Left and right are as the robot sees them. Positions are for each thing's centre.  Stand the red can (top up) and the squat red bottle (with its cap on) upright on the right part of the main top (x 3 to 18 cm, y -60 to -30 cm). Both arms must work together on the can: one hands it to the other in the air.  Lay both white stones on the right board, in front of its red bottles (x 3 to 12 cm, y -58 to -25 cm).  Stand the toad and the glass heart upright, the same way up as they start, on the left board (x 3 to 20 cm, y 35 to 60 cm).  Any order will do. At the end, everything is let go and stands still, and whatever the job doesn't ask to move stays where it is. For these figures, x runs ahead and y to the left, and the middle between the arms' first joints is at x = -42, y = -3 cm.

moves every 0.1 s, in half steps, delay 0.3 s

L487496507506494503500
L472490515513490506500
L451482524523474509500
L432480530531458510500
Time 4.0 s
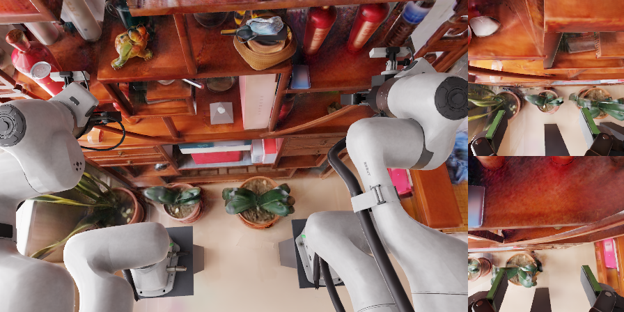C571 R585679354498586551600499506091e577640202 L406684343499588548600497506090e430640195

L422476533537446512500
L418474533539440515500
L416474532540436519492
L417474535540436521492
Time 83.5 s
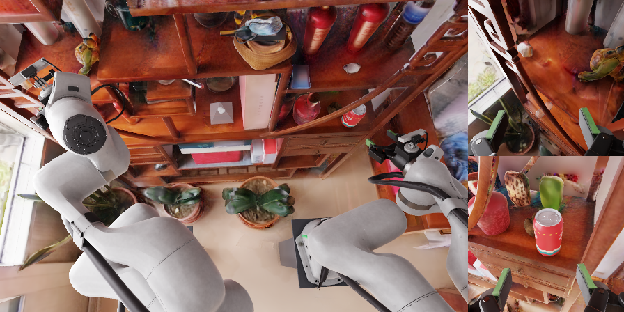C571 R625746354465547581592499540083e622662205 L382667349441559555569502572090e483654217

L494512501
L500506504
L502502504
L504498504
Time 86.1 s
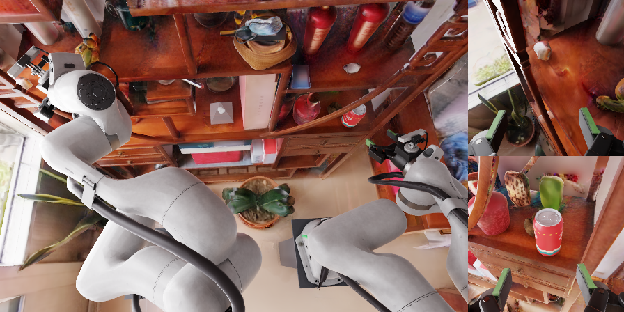C571 R625746354465547581592499540083e622662205 L372673357430562537547500588090e490649241

L502500496
L502500496
hold
hold
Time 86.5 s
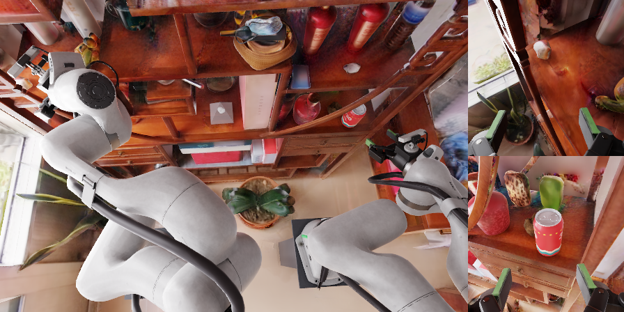C571 R625746354465547581592499540083e622662205 L373673357431562536546499589090e490649241

hold
hold
hold
hold
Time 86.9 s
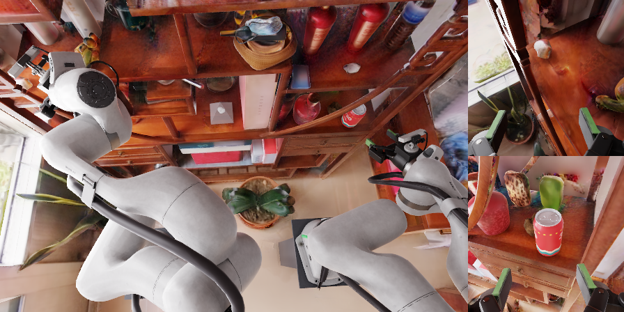C571 R625746354465547581592499540083e622662205 L373673357431562536546500589090e490649241

hold
hold
Le484482484
Le465464470
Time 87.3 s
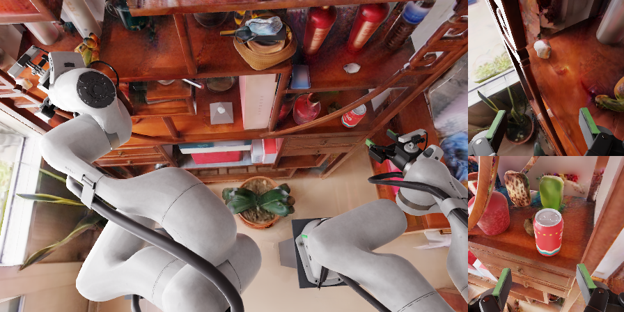C571 R625746354465547581592499540083e622662205 L373673356431562536546500589090e489648240

Le447446456
L502508504
L501510508
L497506510
L493498505
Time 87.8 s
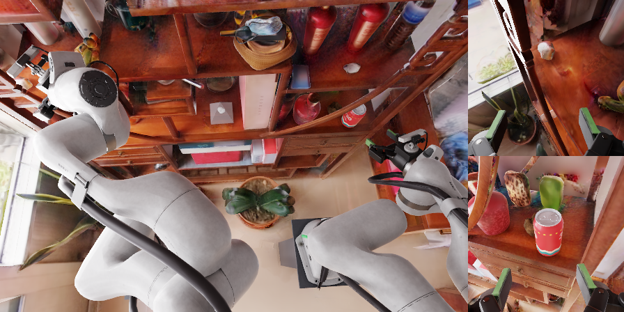C571 R625746354465547581592499540083e622662205 L373672355430563535545501589090e486645237

L494494501
L496492498
L496492496
L498494496
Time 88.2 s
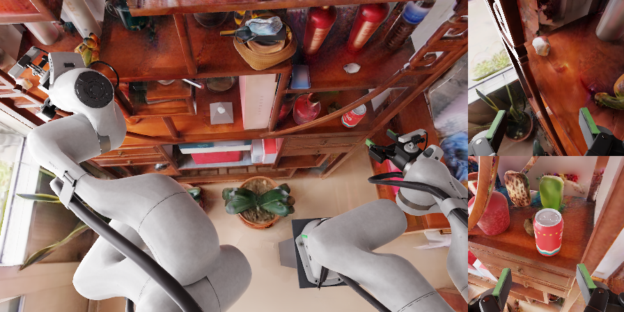C571 R625746354465547581592499540083e622662205 L373674357432564536546499589090e482641235

L498494496
L498496496
L498496496
L498498496
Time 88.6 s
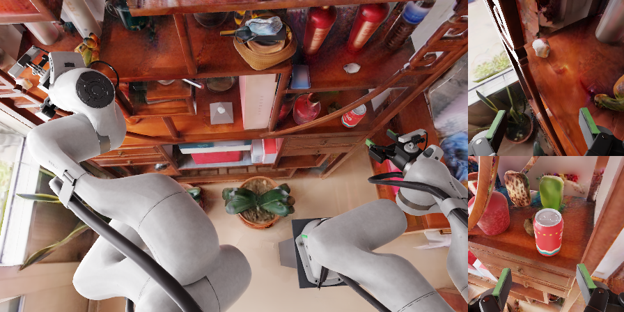C571 R625746354465547581592499540083e622662205 L373674357431563536546499589090e482641235

L498500496
hold
hold
hold
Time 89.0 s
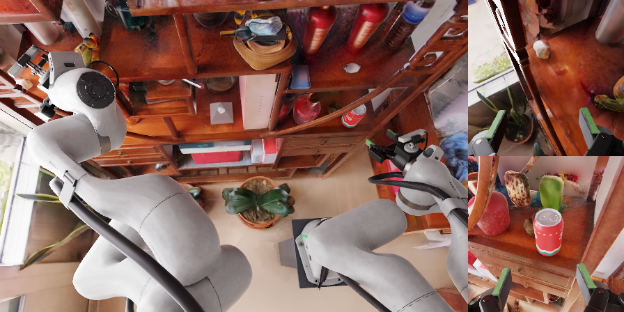C571 R625746354465547581592499540083e622662205 L373673356431562536546499589090e483642235

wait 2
L493504511498492500500
L484508520498484500500
L474512535498470500500
L466512550498462498500
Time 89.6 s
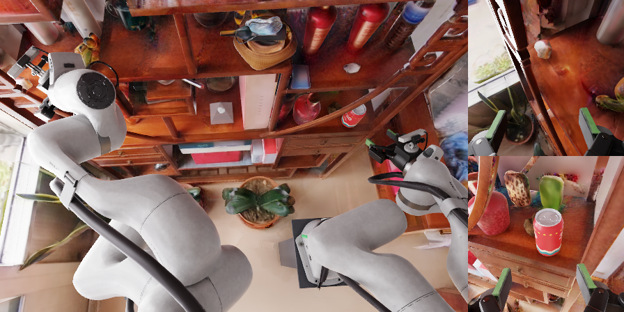C571 R625746354465547581592499540083e622662205 L373673356430562536546499589090e484642237

L456520569498448498500
L448526585500438498500
L435534593500432498500
L429536594500430500500
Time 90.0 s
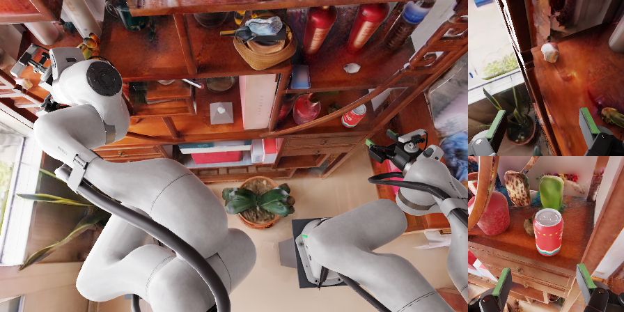C571 R625746354465547581592499540083e622662205 L368676360424561523530500595090e486643250

L424528582502440500500
L423520570502448498500
L425510556502456496500
L426504548505462495500
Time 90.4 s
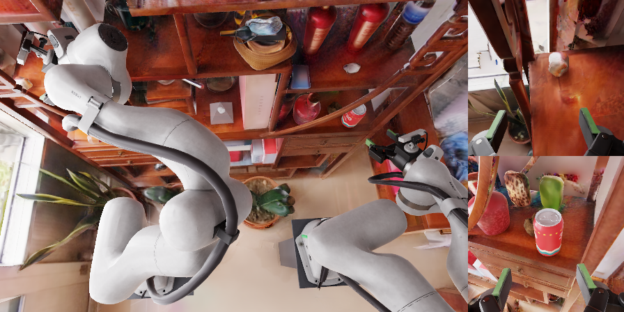C571 R625746354465547581592499540083e622662205 L357684370419558496496501600090e485646277

L425500540505466493500
L424498533505466493500
L438494535505470491500
L451490537507474491500
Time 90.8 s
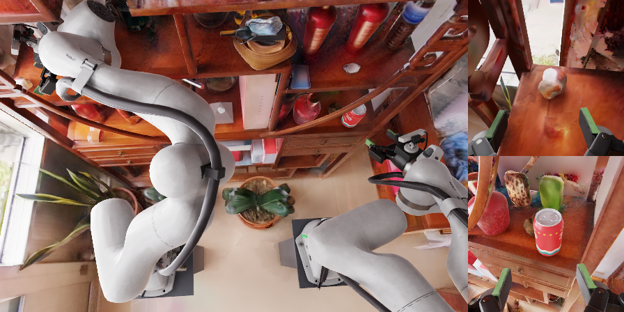C571 R625746354465547581592499540083e622662205 L345687375421557479475501597090e476649298

L478488534507484491500
L499486530507490491500
L513488526507496491500
L520490522507498491500
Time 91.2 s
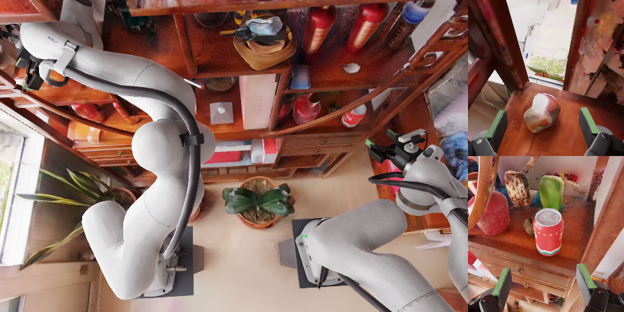C571 R625746354465547581592499540083e622662205 L333688377425558467461501592090e467650309

L518492518507500491500
L516492516507500491500
L513494514505500493500
L507494509505500495500
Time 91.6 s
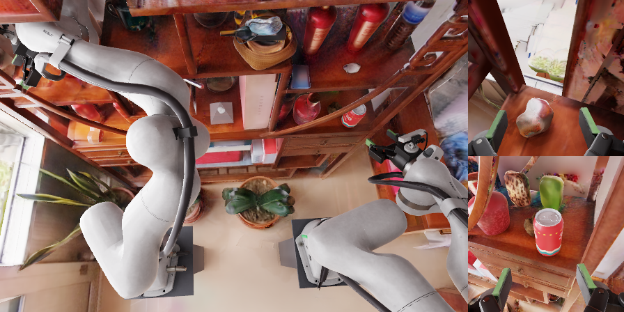C571 R625746354465547581592499540083e622662205 L334687378426558466459501591090e464650312

L502498504
hold
hold
hold
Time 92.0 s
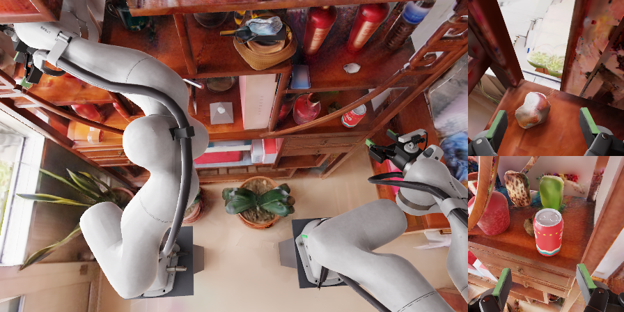C571 R625746354465547581592499540083e622662205 L335686380428561468459500591090e463649311

hold
hold
hold
hold
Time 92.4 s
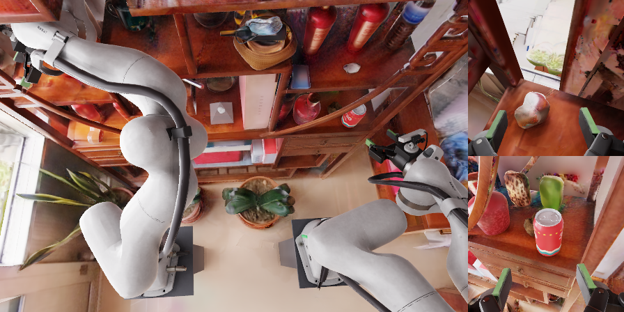C571 R625746354465547581592499540083e622662205 L335687380429562468459500591090e462648311

hold
L510492497
L523486495
L538486482498500502481
L550486470498500502481
L520504470498500502484
L483524472500500504494
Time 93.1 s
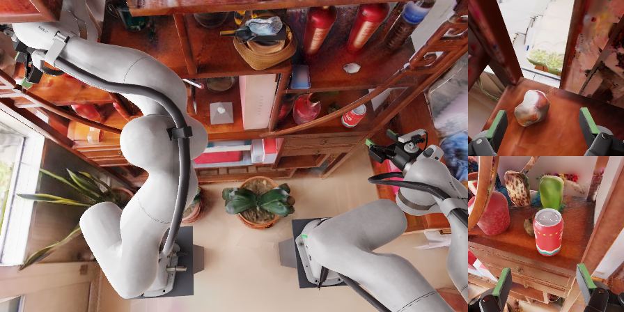C571 R625746354465547581592499540083e622662205 L337687380429562468459500591087e463648310

L459538469
L447542472
L460532479
L475520489
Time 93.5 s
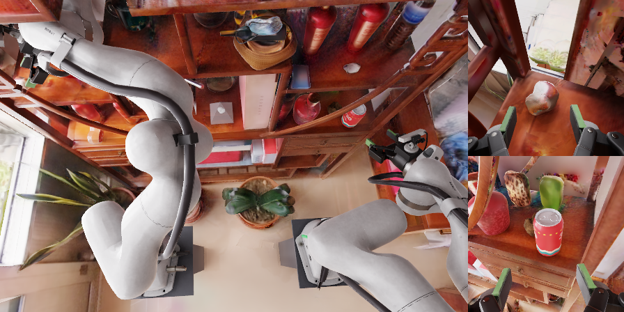C571 R625746354465547581592499540083e622662205 L339688377429563467459501591071e465648308

L488508497
L494502501
L496502502500504504460
L496502502500504504460
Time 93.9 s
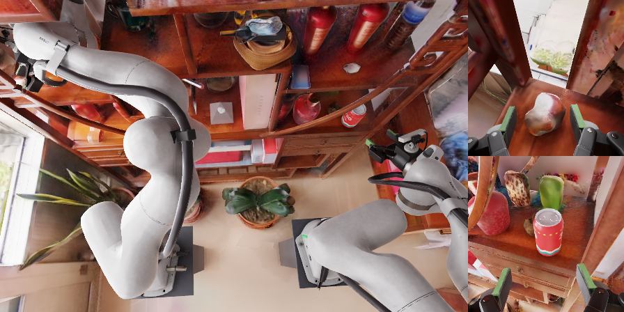C571 R625746354465547581592499540083e622662205 L334692375429562467458501591071e464648310

L496502500500502502460
L498502498500502502460
L500502498500502500460
L500502496500500500460
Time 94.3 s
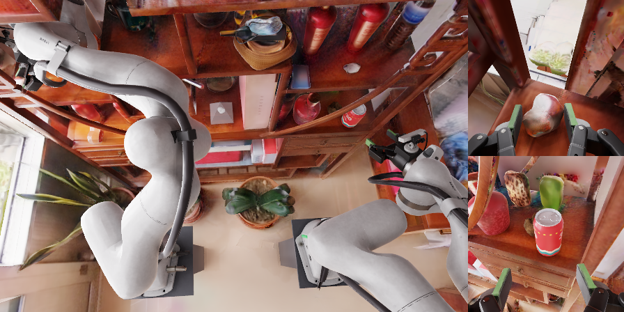C571 R625746354465547581592499540083e622662205 L334692375428562467459500591051e465649310

L502502496500500498460
L502502496
L502502496
L502502496
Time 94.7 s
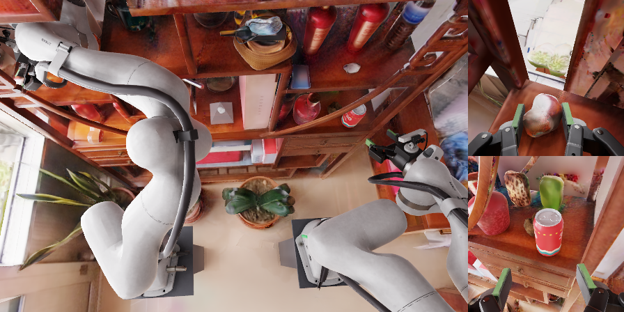C571 R625746354465547581592499540083e622662205 L333692375428561468459500591050e465649310

L502502496
L502492496
L502480498
L502472498
L502462500
L502466500
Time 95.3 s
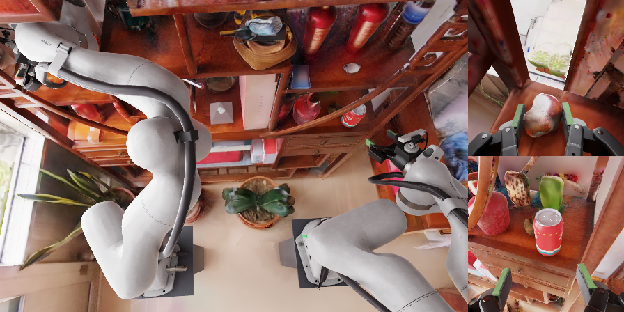C571 R625746354465547581592499540083e622662205 L334692375428561468459500591050e465649310

L504474502
L504480502
L504484502
L504484502
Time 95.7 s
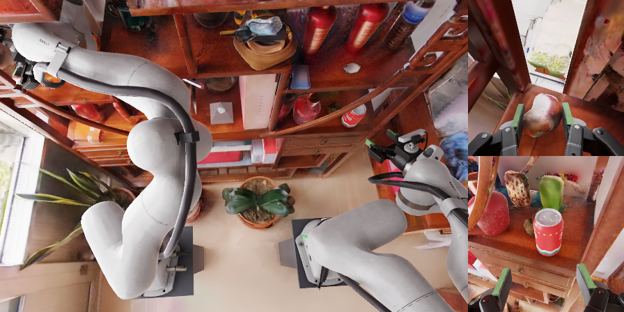C571 R625746354465547581592499540083e622662205 L333689374427561469460499591050e466649309

L504484502
L504484504
L502488504
L500492504
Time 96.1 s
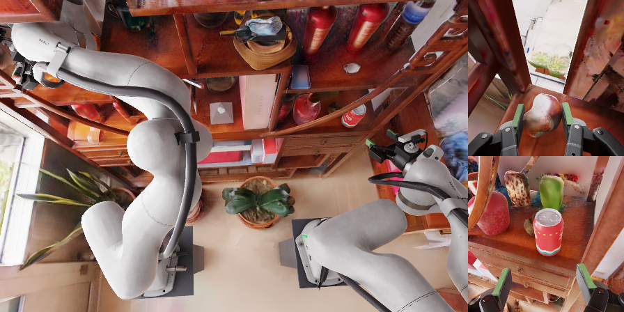C571 R625746354465547581592499540083e622662205 L334689374428561468459499591050e466649309

L498498502
L496500500
L494500499
L496500500
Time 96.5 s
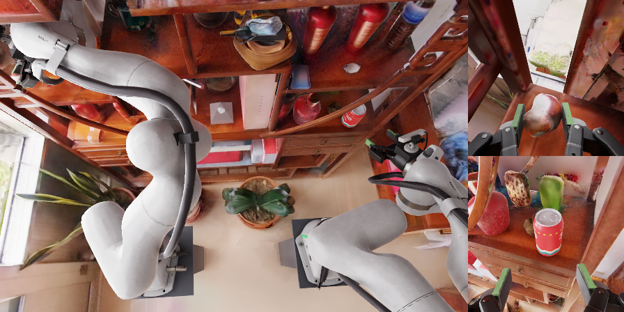C571 R625746354465547581592499540083e622662205 L335687375428562468459500591050e465648309

hold
L500504502
L500504504
L500504502
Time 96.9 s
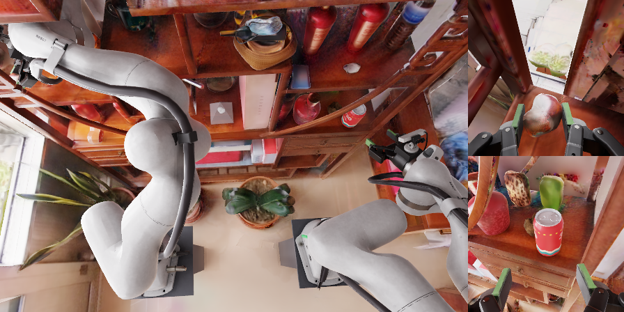C571 R625746354465547581592499540083e622662205 L334687374428562468459500591050e465648309

hold
hold
hold
hold
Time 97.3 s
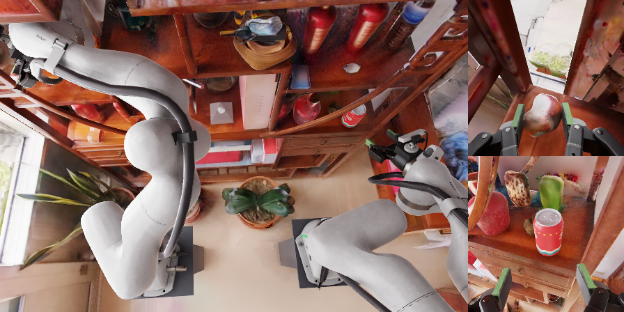C571 R625746354465547581592499540083e622662205 L334687375428562468459501591050e465648308

L518496504500510502490
L535494508500518504490
L563490513499534506490
L585486510499544508490
L607476498499554506490
L618470486500560504490
L618458451502564498490
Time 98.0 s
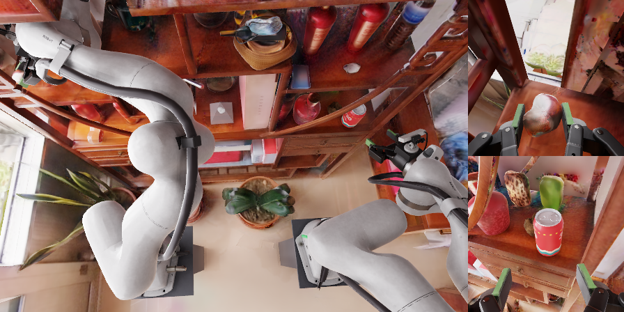C571 R625746354465547581592499540083e622662205 L340686379424560475470501595050e470647303

L616454421503564494490
L608454386501564490490
L604460365501564488490
L608464364501558490490
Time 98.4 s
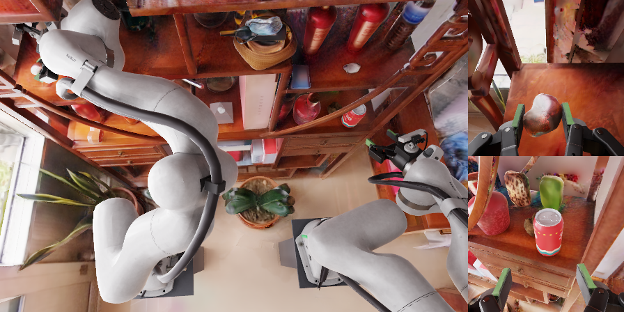C571 R625746354465547581592499540083e622662205 L358678377419559498498501600050e481644281

L616462369501552492490
L634464389502544496490
L650468403502538498490
L670482427504532498490
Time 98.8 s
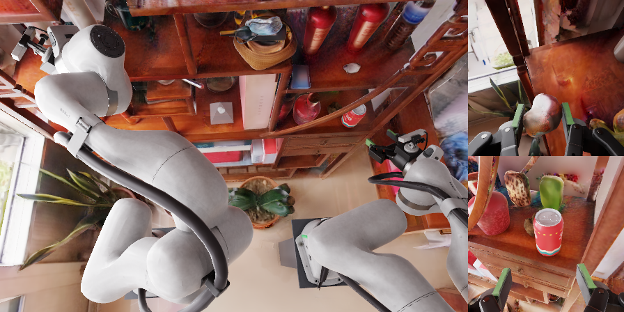C571 R625746354465547581592499540083e622662205 L375672360427566520527502596050e485642247

L679494446504530498490
L683506469504530498490
L681516485504528498490
L682520497506528499490
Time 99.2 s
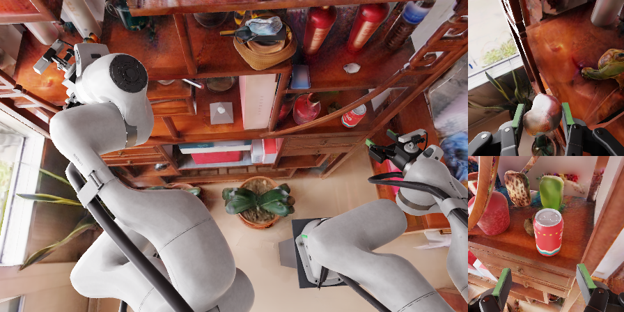C571 R625746354465547581592499540083e622662205 L399668351433567531544502590050e483650222

L683518503506526497490
L685516505506528497490
L686514508507530495490
L686514508507532495490
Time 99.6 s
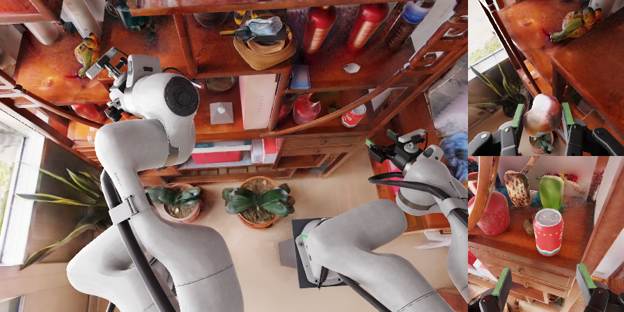C571 R625746354465547581592499540083e622662205 L427671351437566541557504582050e480658209

L687516506507532495490
L689516506505534493490
L689516506505534493490
L690514508503536492490
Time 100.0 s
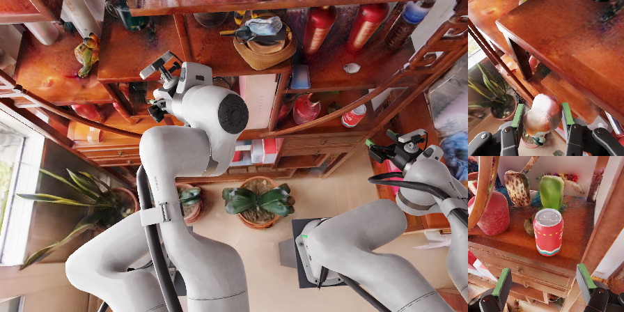C571 R625746354465547581592499540083e622662205 L455673353444565552570504571050e477661204

L692512510503538490490
L694510514503542490490
L695508517503542490490
L695508517503544490490
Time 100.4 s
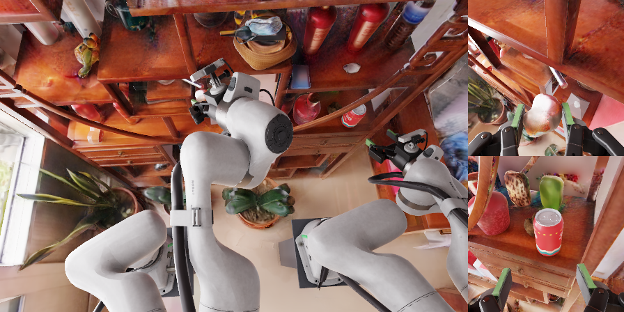C571 R625746354465547581592499540083e622662205 L483676354453564561582505558050e476661202

L697506517501544490490
L697502519501544490490
L697500521501546490490
L697492537501548492490
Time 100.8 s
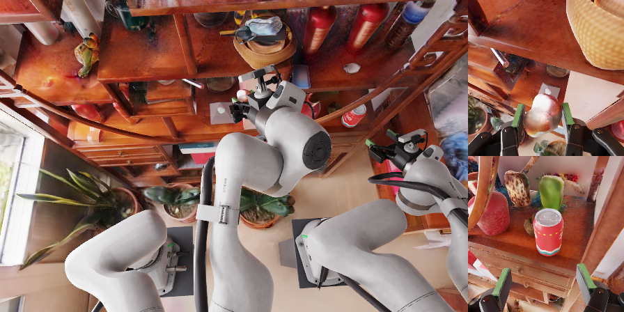C571 R625746354465547581592499540083e622662205 L511679355467563570592504539050e477658205

L698486549501550492490
L684474582501554494490
L673464609501556494490
L648466628499556492490
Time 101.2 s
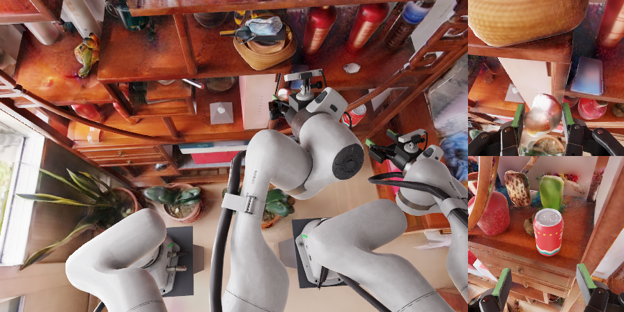C571 R625746354465547581592499540083e622662205 L539680358484562577598503518050e480654213

L629470636499556492490
L599508614497546492490
L576542589497536492490
L550560554497522494490
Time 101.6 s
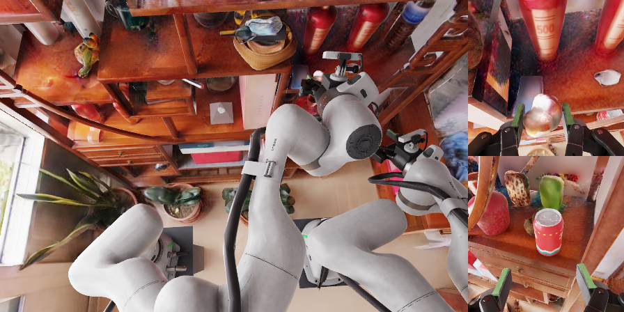C571 R625746354465547581592499540083e622662205 L561677375504561579600504492050e486649229

L533566528498512496490
L522556515500506496490
L516544514502506496490
L511538513504504498490
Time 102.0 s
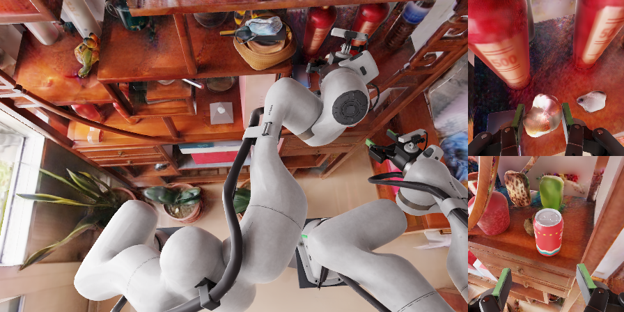C571 R625746354465547581592499540083e622662205 L569684387515563576598501480050e488646244

L505536513506502499490
L503526510506502499490
L501518508506502499490
L499512508506502499490
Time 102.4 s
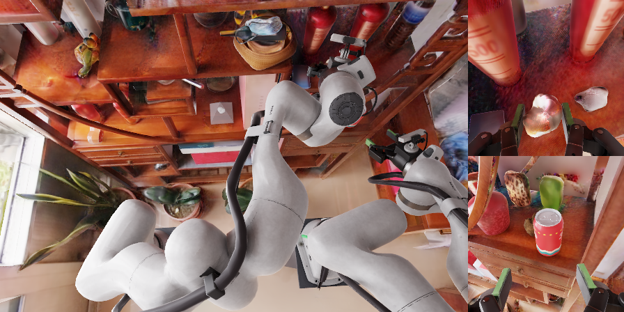C571 R625746354465547581592499540083e622662205 L571690387517564575598500478050e489647246

L497510510506502501490
L495510509
L495510509
L495510507506500501522
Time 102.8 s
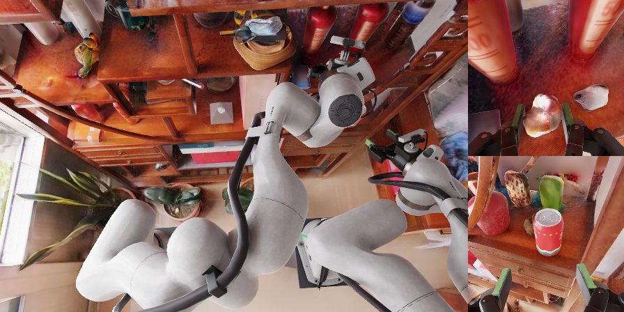C571 R625746354465547581592499540083e622662205 L572691387517563575598500478050e490647246

L495508505504500500522
L498504502502500500522
L498500500502500500515
L498498500500500500505
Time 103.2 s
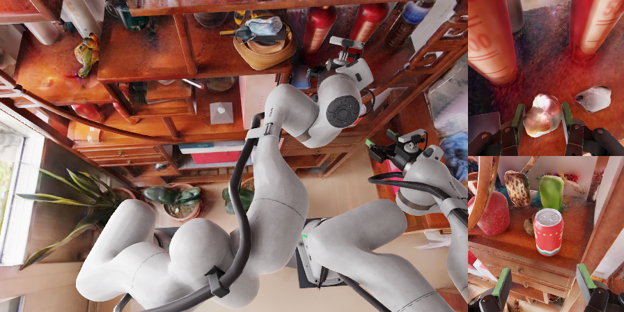C571 R625746354465547581592499540083e622662205 L571693388518562577597500477057e491649246

L496496500
L496496500
L496498498
L498498498
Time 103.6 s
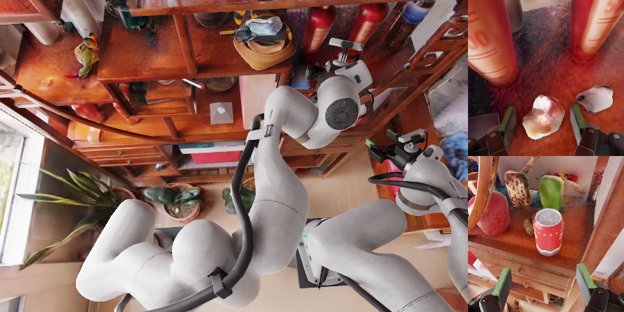C571 R625746354465547581592500540083e622662205 L571693389518561577597500477072e491649246

hold
hold
L500500496
L500500496
L500500496
L500500496
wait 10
L492496479
L485490458
